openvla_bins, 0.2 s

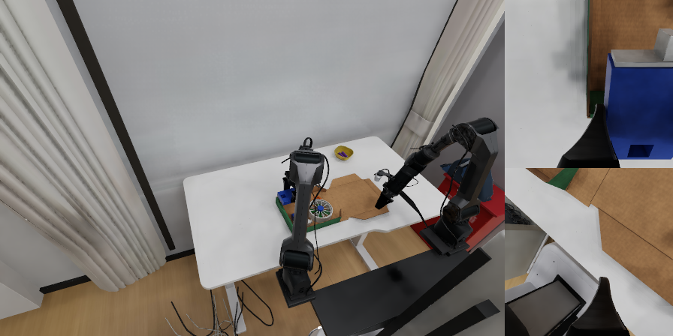R 548 154 1110, -44 79 44, 53 -17 83, 59. L 169 119 1141, -18 78 60, 37 62 -70, 64. Camera 961, -1 -73 -69

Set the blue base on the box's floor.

153 132 140 107 156 155 166 132 129 129 128 129 131 129
